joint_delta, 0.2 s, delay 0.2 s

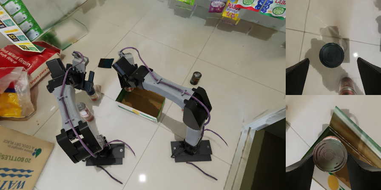R joints 51 102 92 -41 22 29, 323 89 184, 66 20 -72, 26 -96 -4, 53. L joints 26 74 68 -44 29 39, 318 315 205, 72 -20 -67, -36 -93 -11, 83. Camera -158 19 900, 48 0 -88, -3 -100 -2

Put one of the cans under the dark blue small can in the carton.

R516510488498515511486 L504529496501501504501
